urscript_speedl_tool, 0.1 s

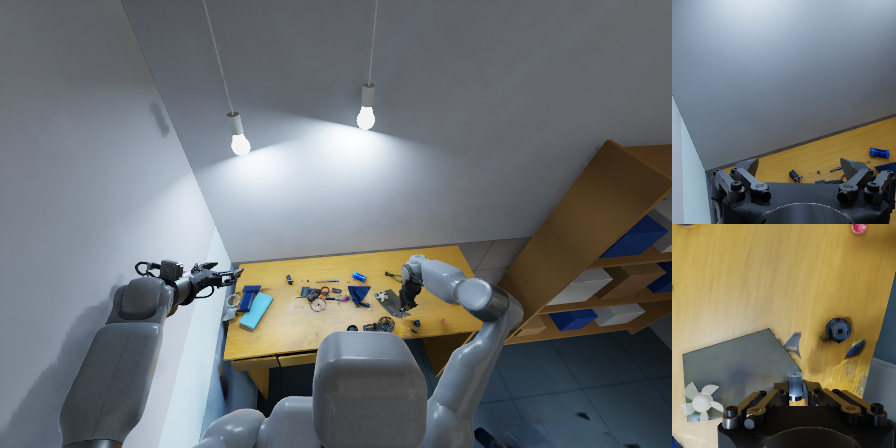R 312 1147 604, -2 100 0, 33 1 -94, 16. L -315 694 503, 24 59 77, 96 -3 -27, 89. Camera 1212, 1 71 70, 100 -1 0

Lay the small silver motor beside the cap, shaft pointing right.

speedl(in_tool([-0.014, 0.092, 0.060, -0.03, 0.01, 0.30]), a=5) # right
rq_move(254) # right
speedl(in_tool([0.000, 0.000, 0.000, 0.00, 0.00, 0.00]), a=5) # left
rq_move(0) # left
